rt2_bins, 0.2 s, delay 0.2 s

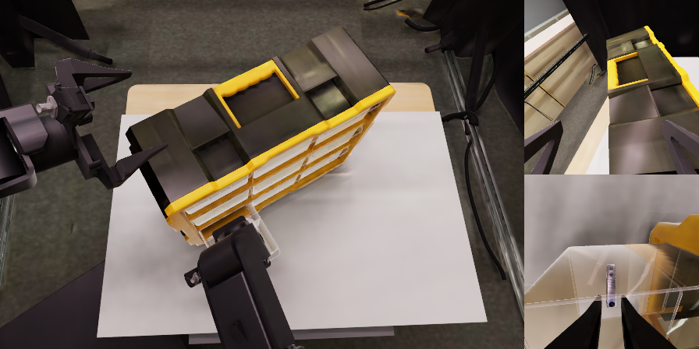R 448 45 67, -1 15 -99, 7 99 14, 19. L 426 223 375, 94 1 -35, -11 -94 -31, 99. Camera 412 -41 776, 22 25 -94, 82 -58 4

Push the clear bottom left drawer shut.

0 129 108 147 149 125 128 203 128 128 128 128 128 128 2
